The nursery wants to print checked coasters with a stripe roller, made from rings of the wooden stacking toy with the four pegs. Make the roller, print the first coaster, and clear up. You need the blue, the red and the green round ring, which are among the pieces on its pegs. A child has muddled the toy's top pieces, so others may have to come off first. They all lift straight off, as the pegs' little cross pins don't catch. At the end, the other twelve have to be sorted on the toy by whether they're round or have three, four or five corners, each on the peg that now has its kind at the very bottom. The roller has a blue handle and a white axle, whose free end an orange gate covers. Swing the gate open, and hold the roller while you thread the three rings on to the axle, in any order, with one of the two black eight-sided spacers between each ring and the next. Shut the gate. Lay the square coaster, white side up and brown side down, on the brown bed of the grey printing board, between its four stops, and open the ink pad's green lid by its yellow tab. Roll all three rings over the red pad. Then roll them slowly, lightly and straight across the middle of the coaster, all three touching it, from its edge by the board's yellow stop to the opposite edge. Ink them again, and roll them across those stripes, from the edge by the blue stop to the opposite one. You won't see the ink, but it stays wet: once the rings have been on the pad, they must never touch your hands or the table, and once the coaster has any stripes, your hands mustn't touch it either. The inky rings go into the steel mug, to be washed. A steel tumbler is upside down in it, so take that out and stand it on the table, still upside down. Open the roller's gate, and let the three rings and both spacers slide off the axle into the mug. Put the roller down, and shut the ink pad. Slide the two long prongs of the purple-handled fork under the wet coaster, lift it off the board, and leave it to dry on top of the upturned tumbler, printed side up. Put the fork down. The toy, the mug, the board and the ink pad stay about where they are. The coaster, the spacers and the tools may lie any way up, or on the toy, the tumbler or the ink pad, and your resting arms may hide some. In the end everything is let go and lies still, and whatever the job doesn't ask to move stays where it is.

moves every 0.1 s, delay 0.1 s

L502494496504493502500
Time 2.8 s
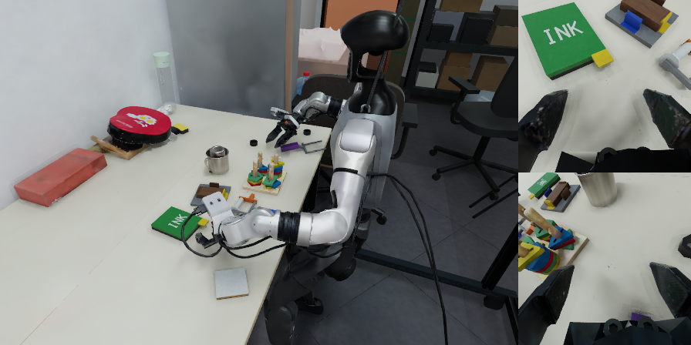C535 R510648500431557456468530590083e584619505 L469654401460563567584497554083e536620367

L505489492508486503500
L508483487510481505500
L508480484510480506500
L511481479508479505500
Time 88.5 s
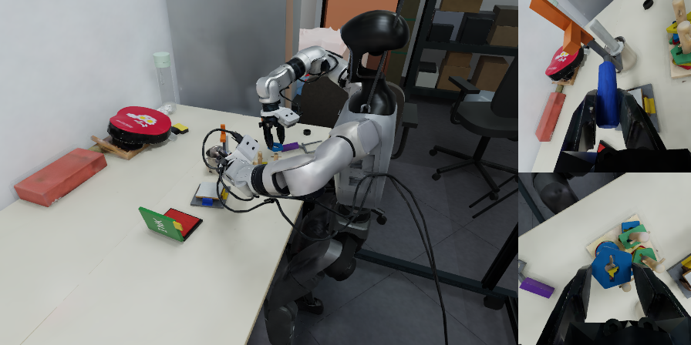C535 R512628466513598485425500434042e542572502 L472622437469536588570571495020e518587368

R485490488511509505490 L469474486
R481495486511510505490 L468474485
R479497486511510506490 L468474485
R484498494507509505490 L478481489
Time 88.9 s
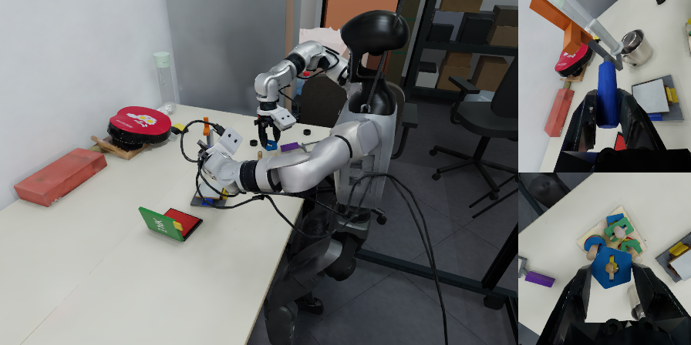C535 R508626460507600496421503438042e538568496 L463615433470537588570571495020e516587370

R484504495508509505490 L489488494
R482508494509509505490 L497494497
R481508492510509506490 L498495500
R483505497508509506490 L498495500
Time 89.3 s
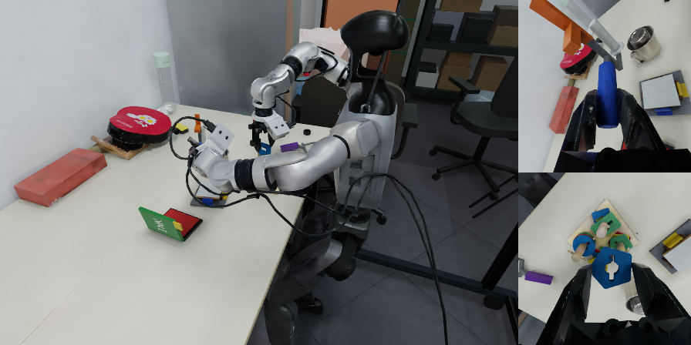C535 R504627456503600505416505445042e533568488 L459612431469536588570571495020e515587372

R488507500506507505490 L498495500
R491509503504505504490 L499496500
R493509504504504503490 L499498500
R494509504504503503490e497501492
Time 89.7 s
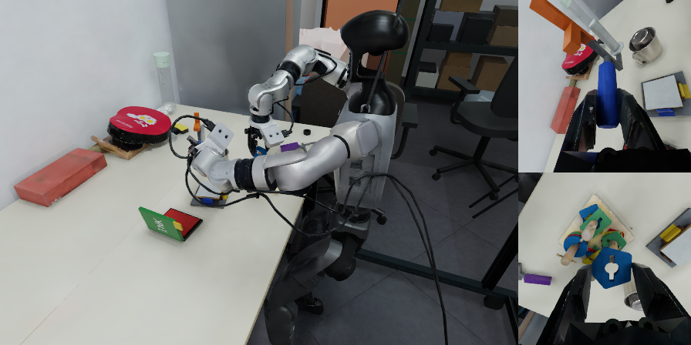C535 R501630454499599511412505452042e531568482 L459611431469535588570571496020e515587372

R494509503504503503490
R495509503504503503490
R495508503503503502490
R496505503502502502490
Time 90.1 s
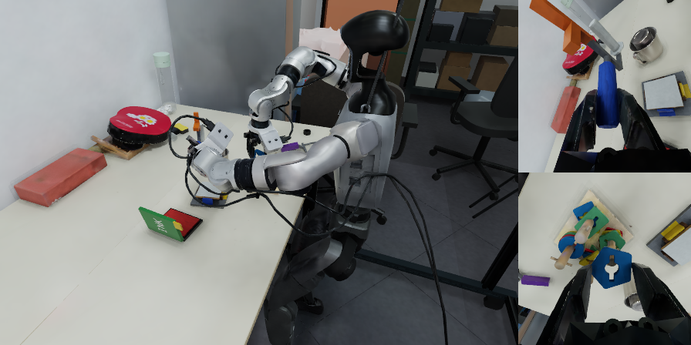C535 R500632454497599514412504453042e530569480 L458611431468535588570571496020e515587372

R496503503
R497502504
R498502503
R498502503
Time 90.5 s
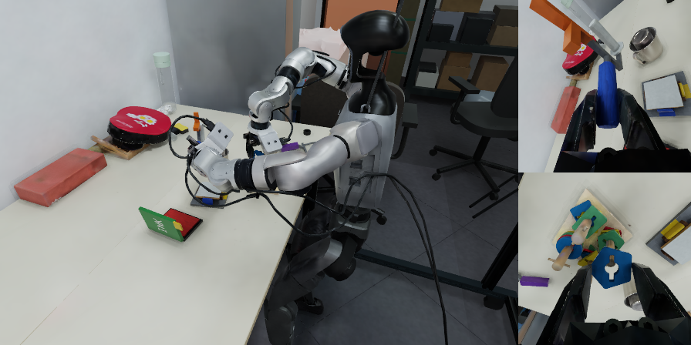C535 R499633454496599515411503454042e530569480 L458611431469535588570571496020e515587372

R498502503
R498502503
R499501502
hold
hold
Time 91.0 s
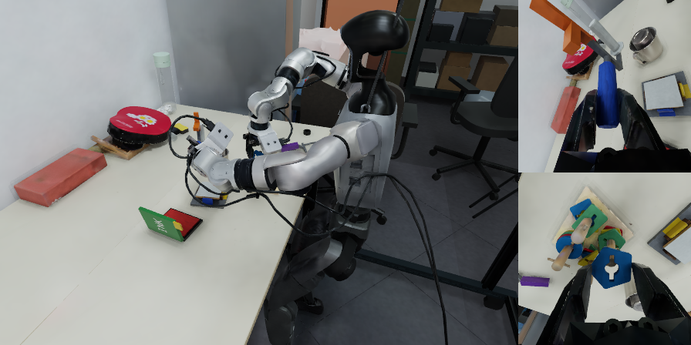C535 R499633455496599515411504455042e530570480 L458611431469535588570571496020e515587372

hold
R498502501
R497505501501499501490
R497506501
R498505501
R499504501
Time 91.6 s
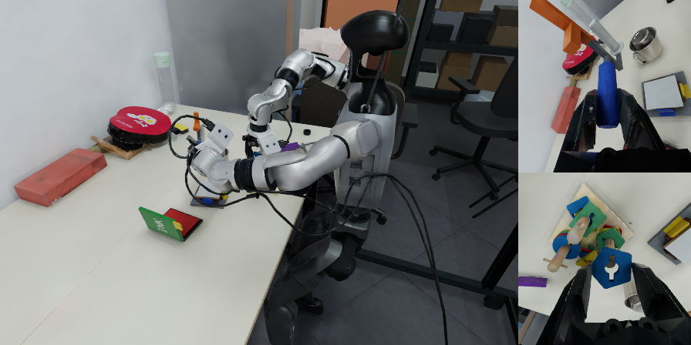C535 R498635455495599516411503455042e529570480 L458611431469535588570571496020e515587372

R499503502
R499502503
R499501504
R498501504
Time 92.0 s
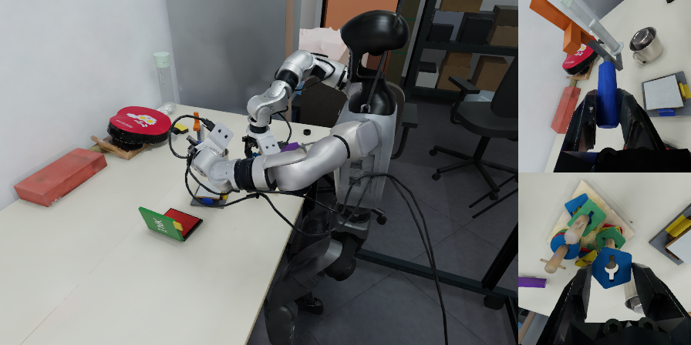C535 R498636456495599516411503455042e529571480 L458611431469535588570571496020e515587372

R498501503493500498490
R499502503485500495490
R499502500480500493490
R500501497478499493490
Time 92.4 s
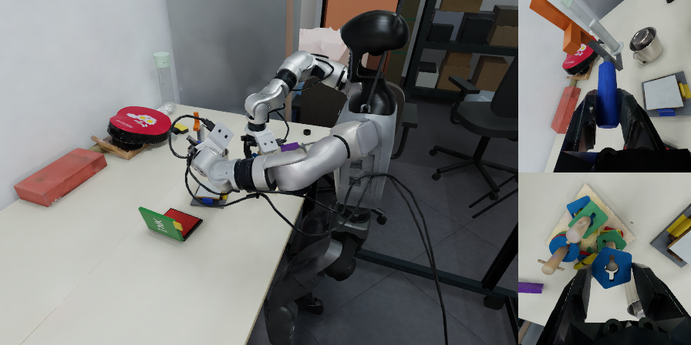C535 R497637458499600506411502455042e530573485 L458611431469535588570571496020e515587372

R501500495479498493490
R501499494479498493490
R500500493486498496490
R500500493493499498490
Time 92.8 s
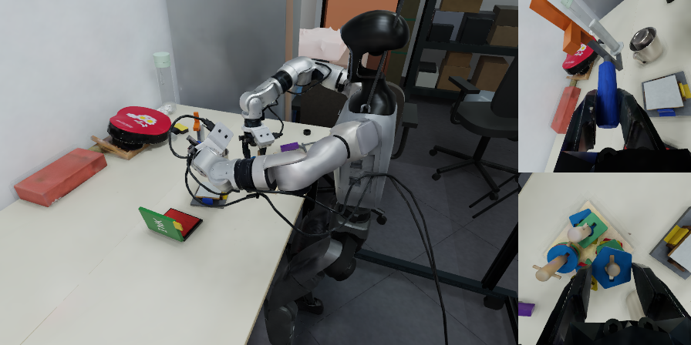C535 R497639458508598482411499455042e532579491 L458611431469535588570571496020e515587372

R500499494497499500490
R501498495
R501498496
R501497496
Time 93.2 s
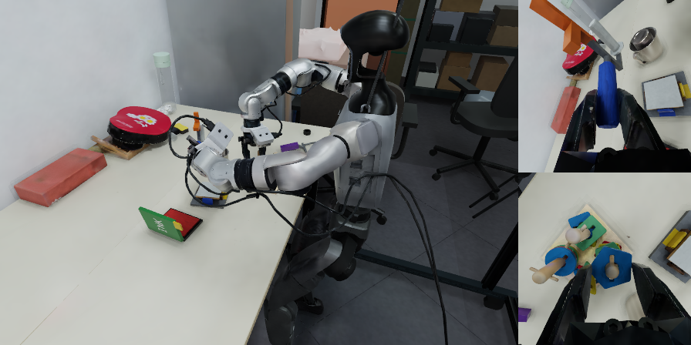C535 R497640458508598481411498455042e532580492 L458611431469535588570571496020e515587372

R502497496
R501497496
R501498496
R501499497
R501499498
hold
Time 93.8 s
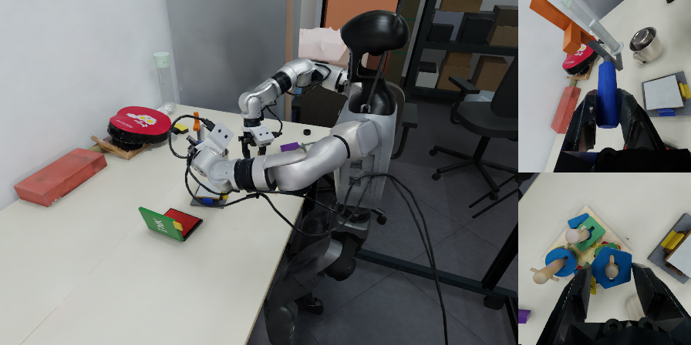C535 R497639457508598480411498454042e532580492 L458611431469535588570571496020e515587372

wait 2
R500510500
R500521500
R500529501
R498531503
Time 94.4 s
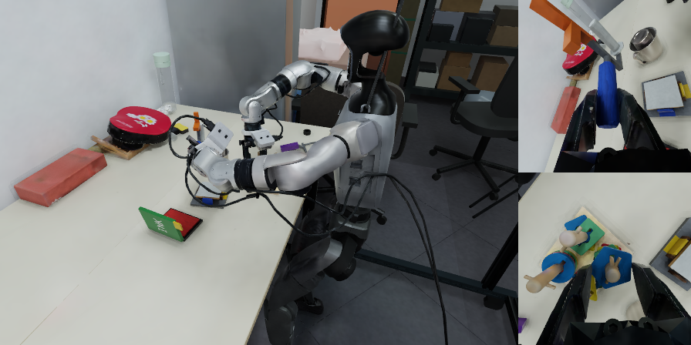C535 R498644455509597477411498454042e531582491 L458611431469535588570571496020e515587372

R497520504502500501514
R497510505502500501509
R498503505
R499503504
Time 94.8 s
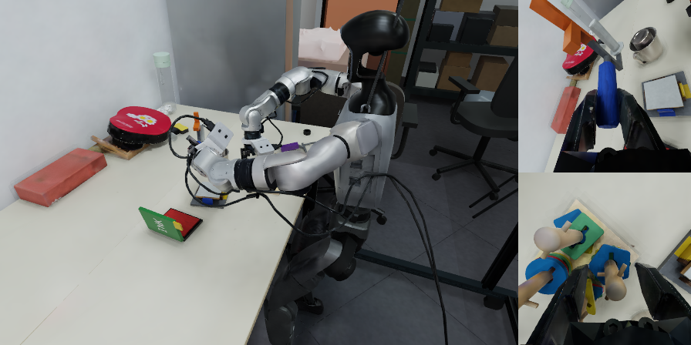C535 R498649455509597477411497454051e531586491 L458611431469535588570571496020e515587372

R500503504
R500503504
R500489503
R500476502
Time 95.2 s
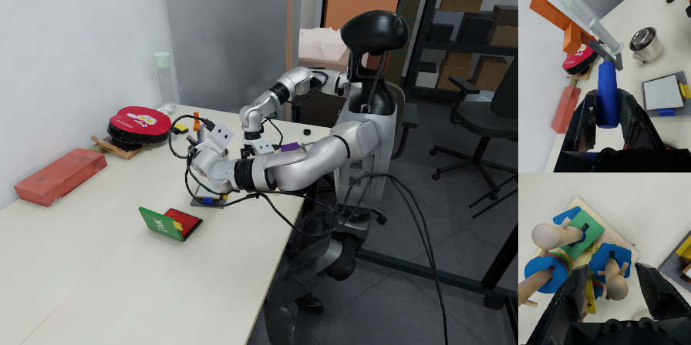C535 R498649456508597478411497454051e531585491 L458611431469535588570571496020e515587372

R501467500
R502464496
R507466499
R511467503499499498500
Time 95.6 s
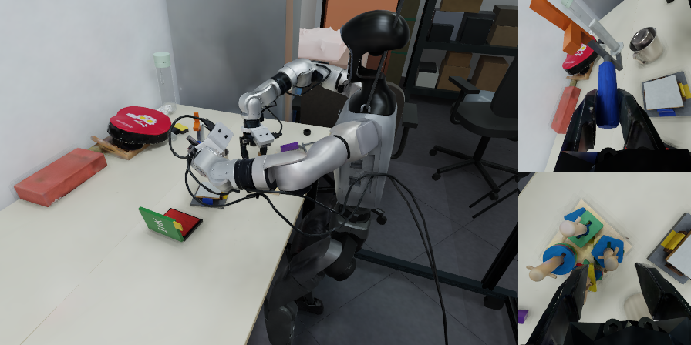C535 R497638457507598480411497454051e532579492 L458611431469535588570571496020e515587372

R521478509498496498500
R525488511498495498500
R526494511498494497500
R522497508499494498500
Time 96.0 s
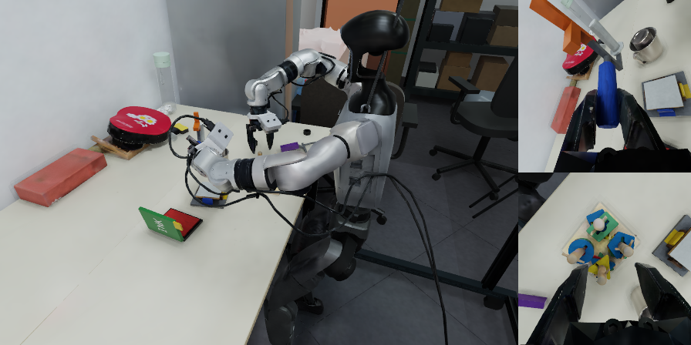C535 R503631462509597479412498452051e537574498 L458611431469535588570571496020e515587372

R515498506499496498500
R512501505500497499500
R511503504500497499500
R510504505
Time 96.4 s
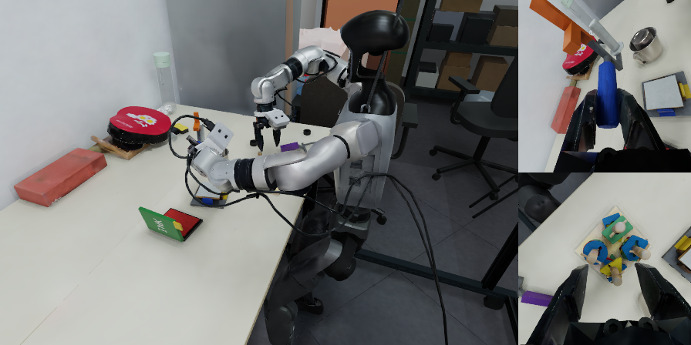C535 R509630464512597479415499448051e541573501 L458611431469535588570571496020e515587372

R509504505
R508504504499498499500
R508504504
R507504504
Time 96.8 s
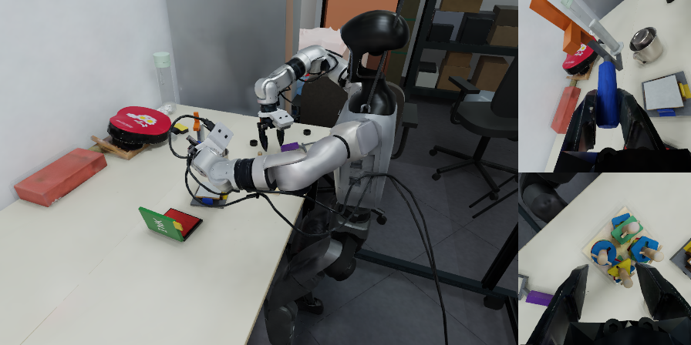C535 R512632466514597478416500446051e543573503 L458611431469535588570571496020e515587372

R506503503
R504502501
R502501501
hold
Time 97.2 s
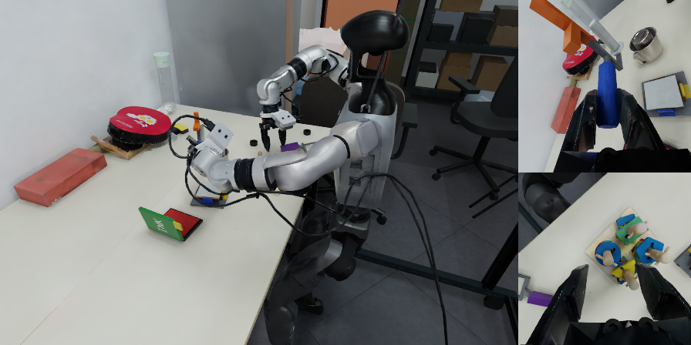C535 R513632467514597478416500446051e543574504 L458611431469535588570571496020e515587372

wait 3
R501510500500498500500
R501521499
R500525499
R498522499501499501500
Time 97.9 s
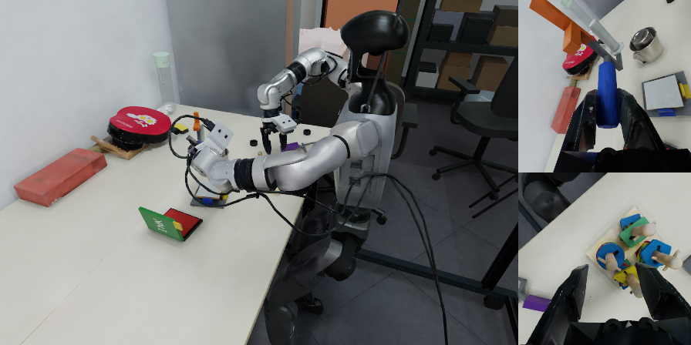C535 R514637467515596478417500444051e543576504 L458611431469535588570571496020e515587372

R497518500
R498511500
R498509501
R499508500500499500500
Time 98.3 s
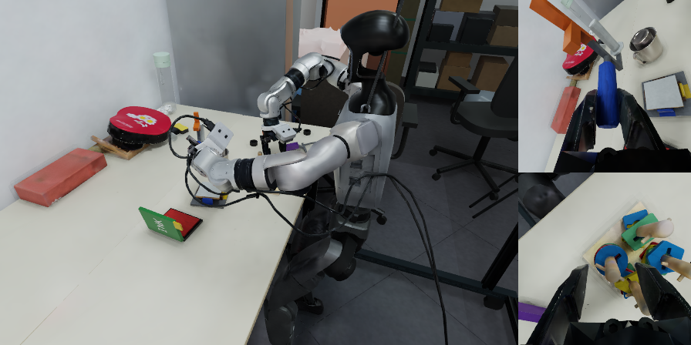C535 R514643466515597479417500444051e541579503 L458611431469535588570571496020e515587372

R499509499
R498508499
R499508500
R499508500
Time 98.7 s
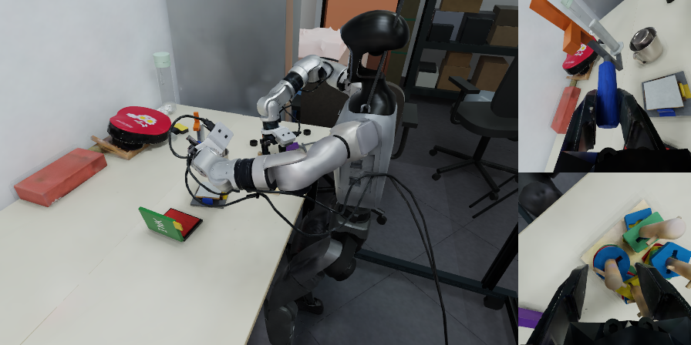C535 R514646466515597479418500443051e541581503 L458611431469535588570571496020e515587372

R499507500
R499504499
R499502499
hold
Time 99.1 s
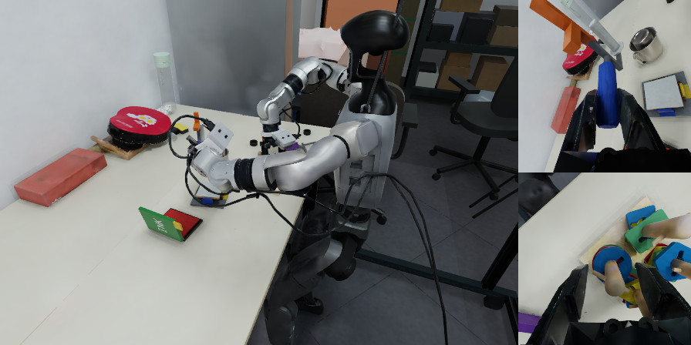C535 R514648466515597479418500443051e540582503 L458611431469535588570571496020e515587372

hold
hold
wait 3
R499503501500499501500
R499507501
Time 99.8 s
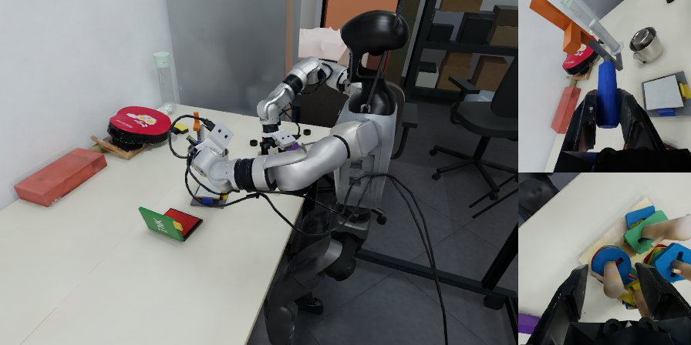C535 R514648466515597479418500443051e540582503 L458611431469535588570571496020e515587372

R499506500500499501474
R499502500500500500474
R500500500500500500481
R500500500500500500481
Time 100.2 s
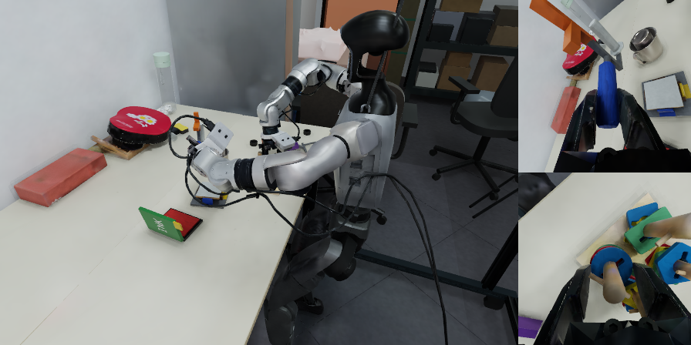C535 R513650466514597479418500443045e540583503 L458611431469535588570571496020e515587372

R501500500500500500481
R501494500
R501487500
R500482500
R500480498
